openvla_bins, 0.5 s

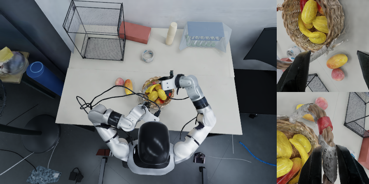R 114 -57 853, -73 -6 68, -16 -96 -25, 15. L 43 84 821, 30 -8 95, -57 78 25, 53. Camera 1039, 0 -33 -94

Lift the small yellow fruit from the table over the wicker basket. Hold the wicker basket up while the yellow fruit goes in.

128 128 127 127 128 129 141 128 128 128 128 128 129 165
